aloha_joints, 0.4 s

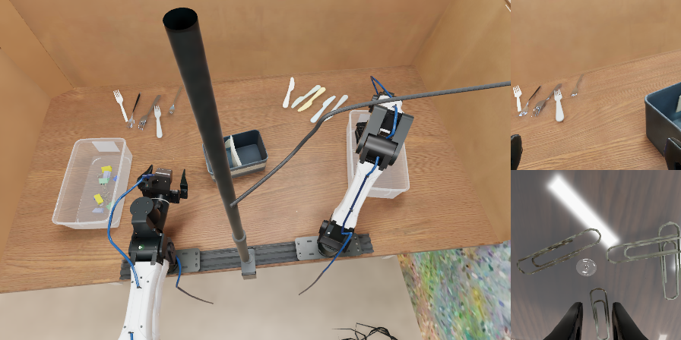R joints -30 127 93 -57 -3 60, 357 -454 17, -1 6 -100, -100 0 1, 21. L joints -4 1 2 -6 4 12, 242 219 182, 98 -14 -12, -17 -97 -19, 93. Camera -188 -23 965, 46 -2 -89, -9 -100 -2
[-0.074, 0.011, 0.028, -0.106, 0.067, 0.205, 1.00, -0.520, 2.220, 1.621, -0.999, -0.057, 1.044, 0.22]

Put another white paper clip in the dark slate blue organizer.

[-0.074, 0.011, 0.028, -0.106, 0.067, 0.205, 1.00, -0.517, 2.225, 1.616, -0.997, -0.049, 1.040, 0.17]
